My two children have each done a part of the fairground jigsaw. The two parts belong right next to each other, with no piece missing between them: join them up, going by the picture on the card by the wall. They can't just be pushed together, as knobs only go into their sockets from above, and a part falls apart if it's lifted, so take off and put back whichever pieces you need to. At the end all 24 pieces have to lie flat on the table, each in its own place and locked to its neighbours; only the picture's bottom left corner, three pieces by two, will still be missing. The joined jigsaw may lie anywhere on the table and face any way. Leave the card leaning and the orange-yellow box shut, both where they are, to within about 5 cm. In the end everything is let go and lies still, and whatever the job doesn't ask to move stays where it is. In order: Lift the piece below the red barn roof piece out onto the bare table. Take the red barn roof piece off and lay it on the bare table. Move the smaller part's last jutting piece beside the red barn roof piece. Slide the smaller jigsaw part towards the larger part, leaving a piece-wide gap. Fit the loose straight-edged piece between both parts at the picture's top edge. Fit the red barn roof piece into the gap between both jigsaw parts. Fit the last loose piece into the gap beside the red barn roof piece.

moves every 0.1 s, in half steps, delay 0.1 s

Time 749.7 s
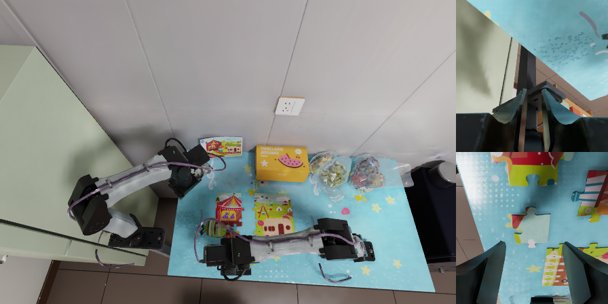C562 R510743267493600502497498600064 L451724318502600501571499430016

R539530495496498482500 L469494486499476502500
R539530495496498482500 L476494490499478502500
R539528495496498482500 L478498491497480501500
R538528497498498483500 L472500488496480503500
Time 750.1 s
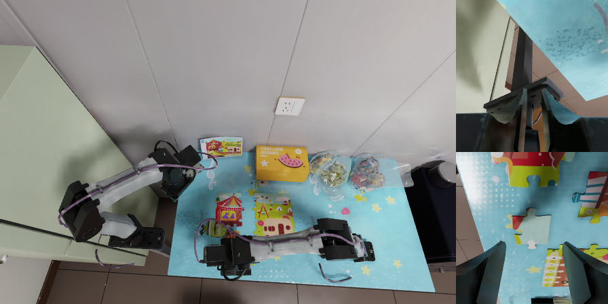C562 R510744267493600502497498600064 L446725317502600501578499438016

R538528497498498483500 L477498488497482501500
R539528495498498483500 L481496490497484501500
R540528496499498481500 L481496490497484501500
R540528496499498481500 L481496490497484501500
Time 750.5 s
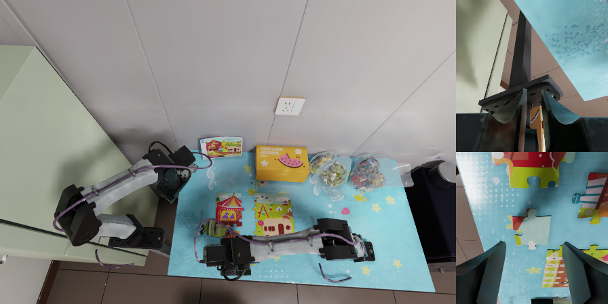C562 R510744267492600502497498600064 L443725316502600501582499443016

R540528496499498481500 L485496490497488501500
R540528496499498481500 L489496492497490501500
R540528496499498481500 L493494492497492501500
R539528498499498481500 L495494493497494501500
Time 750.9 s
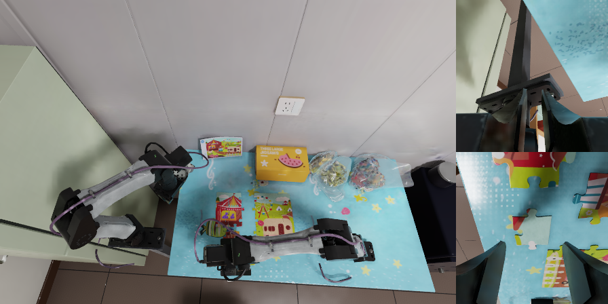C562 R510744266493600502497498600064 L441726315502600502584499446016

R537524499498498483500 L497494494497494501500
R528514499498500487500 L497494494497494501500
R523506499498500490500 L497494494497494501500
R522504498498500490500 L497494494496494503500
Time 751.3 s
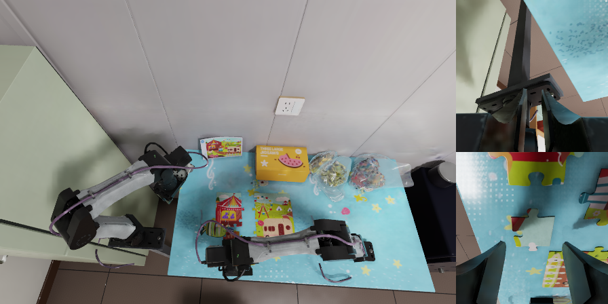C562 R512747266496600501496498600064 L441726315502600502585499447016

R522504498498500490500 L497494494497494501500
R522504498498500490500 L496494495497494501500
R522504498498500490500 L497494494497494501500
R522504498498500490500 L497494494497494501500
R521504499498500490500 L496494495498494504500
R519504499497500492500 L496494495498494504500
R515504501498500495500 L497494494497494501500
R511502501 L497494494
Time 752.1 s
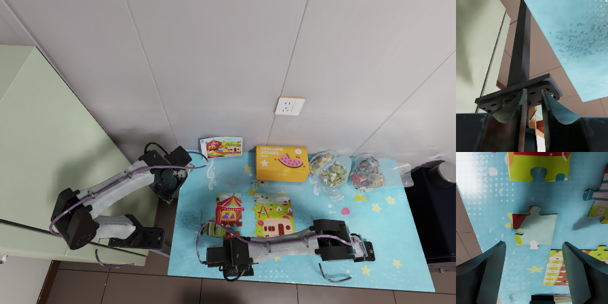C562 R514747266499600501496499600064 L441726315502600502585499447016

R508500502 L497494494
R505498503 L497494494
R505498503 L497494494
R505498503 L497494494
R505498503 L496496495
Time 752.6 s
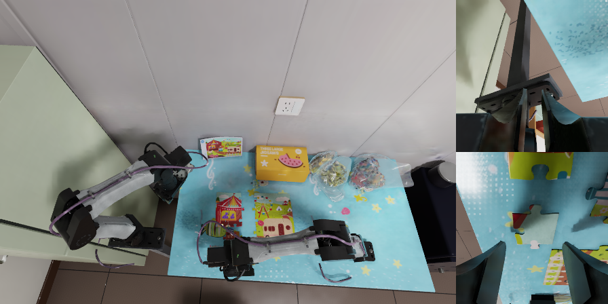C562 R514747266499600500496500600064 L441726315503600502585499448016

R505498503 L496496495
R504498502 L496496495
L497496494
L497496494
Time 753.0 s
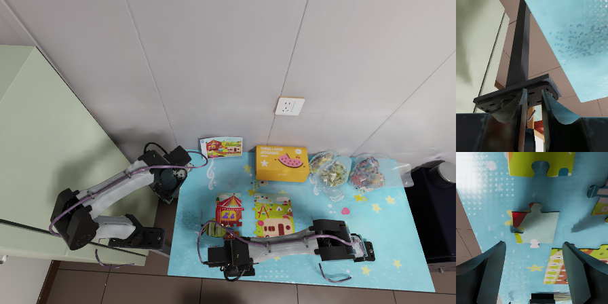C562 R515748266500600500496500600064 L441726315503600502586499449016

L497496494
R499504502502500501493 L496496495
R497510501501500503493 L496496495
R497510501 L497496496
R493510501 L499496497
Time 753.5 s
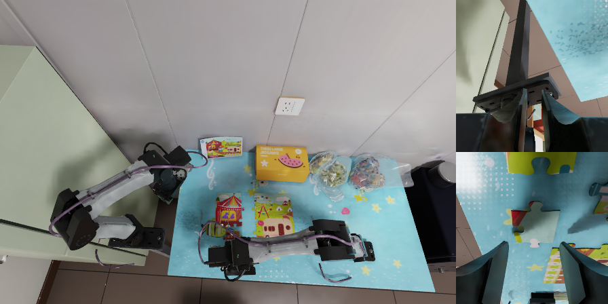C562 R516748266502600500496500600057 L441725315502600502586499449016

R486508502501502507500
R481506501500502509500
R479504501500500509500
R479502501500500509500
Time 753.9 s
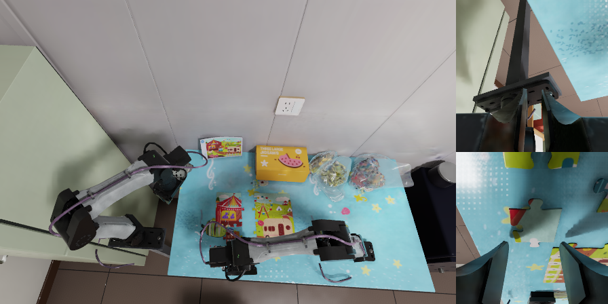C562 R517749266503600500496500600057 L440725315502600501586499449016

R480502499500500509500
R479502501500500509500
R479502498500500509500
R479502498500500509500 L504498502
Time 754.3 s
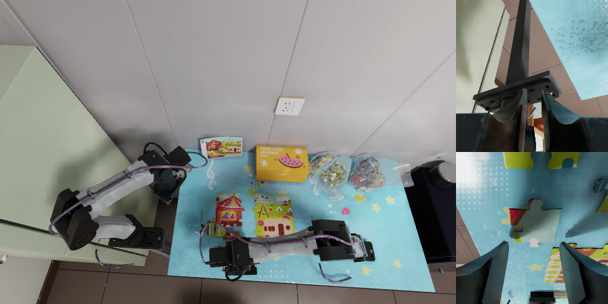C562 R517749266503600500496500600057 L440725314501600501586499449016

R478502500500500509500 L504498502
R479502501500502509500 L504498502
R479502501500502509500 L504498502
R480502499500500509500 L504498502
R479502498500500509500 L504498502
R480502499500500509500 L504498502
R479502501500502509500
R479502501500502509500
R479502501500500509500
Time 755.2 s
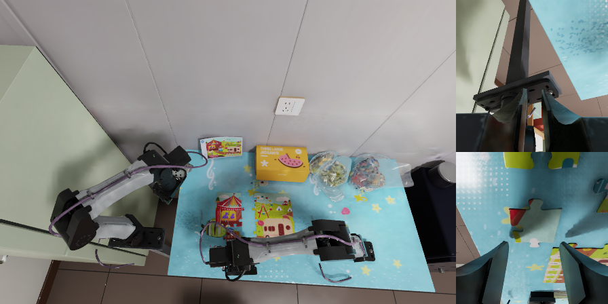C562 R517749266503600500496500600057 L440725315502600501586499449016

R479502498500500509500
R478504500500500509500
R479504501500502509500
R479504501500502509500
R478504500500500509500
R478504500500500509500
R479504501500500509500
R478504500500500509500
R479504498500500509500
R479504498500500509500
R479504501500502509500
R479504501500502509500
R478504500500502509500
R479504498500500509500
R479504498500500509500
R478504500500502509500
R480506499500502509500
R482506500500502509500
R483506498500500509500
R482506500500500509500
R480504499500502509500
R478502500500502509500
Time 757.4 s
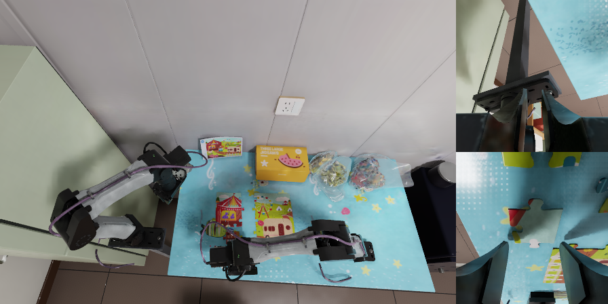C562 R518750266504600500495500600057 L440725315502600501586499449016

R478502500500502509500
R478502500500502509500
R479502498500500509500
R479502498500500509500
R480502499500500509500
R481502501500502509500
R482502500501502507500
R485500499501502507500
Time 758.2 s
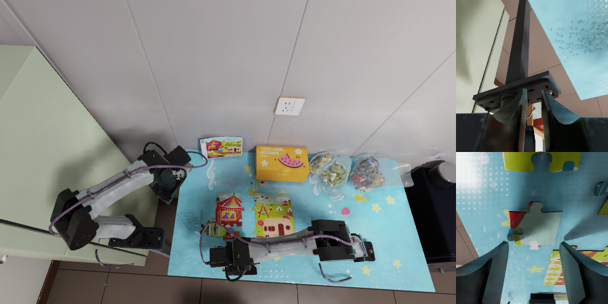C562 R517750266503600500495500600057 L440725315502600501586499449016

R485500499501500507500
R484500501501502507500
R486500502501502507500
R486500502501502507500
R484500501501500507500
R485500499501500507500
R486500502501502507500
R486500502501502507500
R486500502501502507500
R484500501501502507500
R482500500501502507500
R484500501501502507500
R486498502501502507500
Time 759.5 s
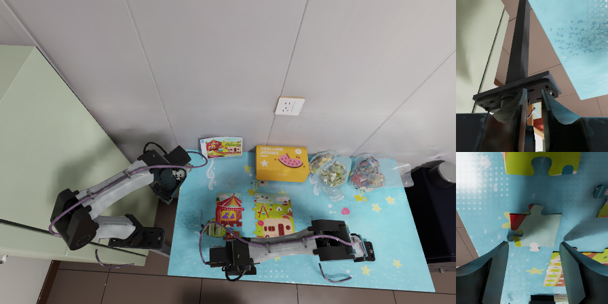C562 R517750266502600500495500600057 L440725315502600501586499449016

R486498502
R488498501
R488498501
R488498501
R491498500
R491498500
R490498502
R490498502
R490498502
R491498500
R491498500
R491498500
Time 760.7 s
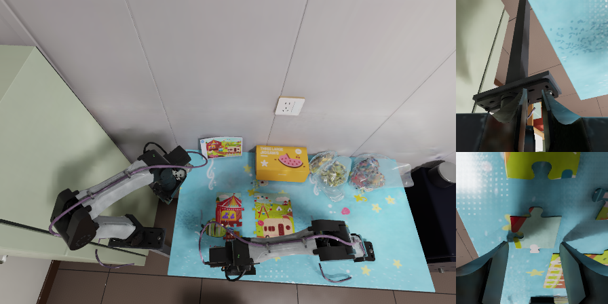C562 R516750266500600500495500600057 L440725315502600501586499449016

R493498501
R493498501
R493498501
R493498501
R493498501
R493498501
R495498502
R496498500
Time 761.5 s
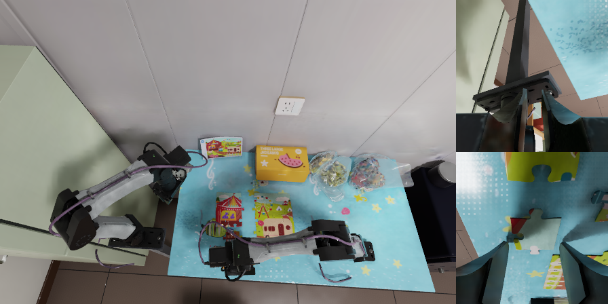C562 R515750266500600500495500600057 L440725315502600501586499449016

hold
hold
hold
hold
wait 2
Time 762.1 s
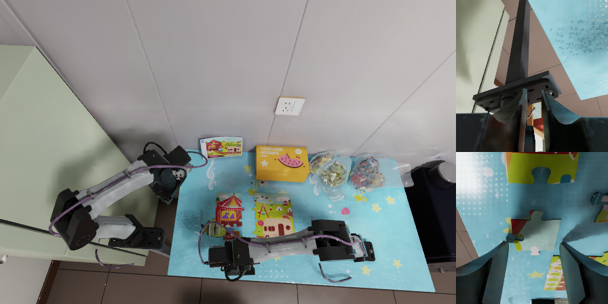C562 R515750266499600500496500600057 L440725315502600501586499449016

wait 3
R504508502500500496500
R506516501499500493500
R507518499500500491500
R509524500500500491500
R511528501501500489500
R511526501501500489500
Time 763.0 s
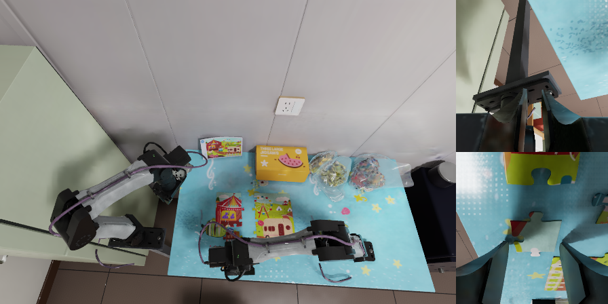C562 R515751266500600500496500600057 L440725315502600501586499449016

R509522500500500491500
R509522500500500491500
R504510500500500496500
R500500500501500498500
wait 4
R500500500500500500460
R500500500500500500460
